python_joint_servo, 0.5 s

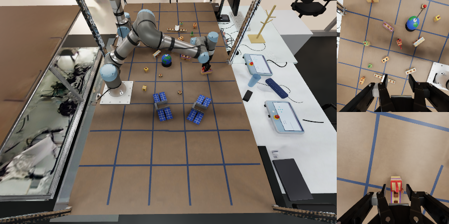R joints 97 -43 66 -114 -90 174, 755 -156 58, 0 0 -100, -22 98 0, 55. L joints -85 -87 -86 -97 91 80, 481 281 398, 0 0 -100, -97 -26 0, 55. Camera 434 -1131 991, -1 49 -87, 100 -1 -1
right.servo_j([1.691, -0.756, 1.160, -1.997, -1.573, 3.035])
right.gripper.move(0.055)
left.servo_j([-1.486, -1.525, -1.503, -1.688, 1.585, 1.395])
left.gripper.move(0.055)

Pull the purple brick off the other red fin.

right.servo_j([1.692, -0.748, 1.170, -2.014, -1.573, 3.035])
right.gripper.move(0.015)
left.gripper.move(0.056)
